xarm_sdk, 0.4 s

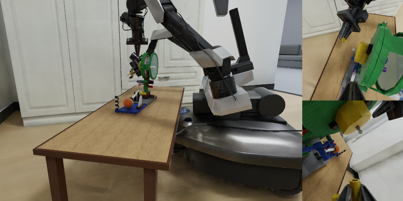R 458 -130 467, 15 96 -23, 51 13 85, 13. L 377 17 580, 11 -41 -91, -96 -27 1, 0. Camera 76 1048 600, 21 -95 -25, -98 -21 0
right.set_servo_cartesian([458.3, -130.4, 467.0, 105.4, -28.2, 163.9])
right.set_gripper_position(119)
left.set_servo_cartesian([376.5, 17.3, 579.5, 179.6, -25.0, -74.2])
left.set_gripper_position(0)

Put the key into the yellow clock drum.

right.set_servo_cartesian([442.3, -99.5, 490.5, 97.2, -15.0, 176.5])
right.set_gripper_position(0)
